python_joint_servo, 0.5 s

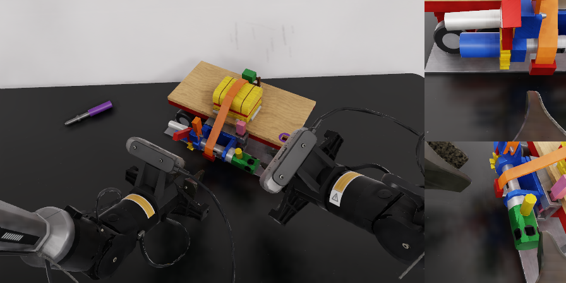R joints 37 88 -31 -1 -26 -22, 324 -62 126, 71 51 -49, 70 -62 36, 16. L joints -37 107 -30 -5 -46 4, 347 71 65, 77 -47 -44, -52 -85 0, 33. Camera 14 19 567, 62 2 -78, -1 -100 -3
right.servo_j([0.648, 1.536, -0.548, -0.014, -0.455, -0.378])
right.gripper.move(0.016)
left.servo_j([-0.649, 1.868, -0.527, -0.092, -0.800, 0.073])
left.gripper.move(0.033)

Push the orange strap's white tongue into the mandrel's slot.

right.gripper.move(0.017)
left.servo_j([-0.644, 1.907, -0.582, -0.079, -0.792, 0.079])
left.gripper.move(0.032)
